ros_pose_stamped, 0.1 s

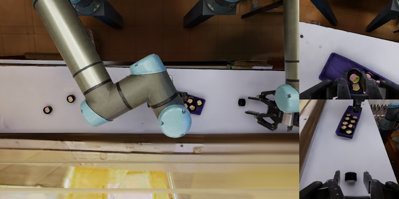R -444 -352 59, 2 65 -76, 100 -3 0, 48. L -408 -46 55, 0 0 -100, 18 -98 0, 29. Camera -253 1 848, -21 1 -98, 0 -100 -1
right_pose: {position: {x: -0.4437, y: -0.3518, z: 0.0593}, orientation: {x: -0.672, y: -0.655, z: -0.247, w: 0.241}}
right_gripper: {position: 0.0484}
left_pose: {position: {x: -0.4079, y: -0.0462, z: 0.0545}, orientation: {x: -0.996, y: -0.089, z: -0.001, w: 0.000}}
left_gripper: {position: 0.0287}

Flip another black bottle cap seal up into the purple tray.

right_pose: {position: {x: -0.4438, y: -0.3518, z: 0.0552}, orientation: {x: -0.673, y: -0.655, z: -0.247, w: 0.240}}
right_gripper: {position: 0.0482}
left_pose: {position: {x: -0.4076, y: -0.0471, z: 0.0526}, orientation: {x: -0.996, y: -0.089, z: -0.001, w: 0.001}}
left_gripper: {position: 0.0000}
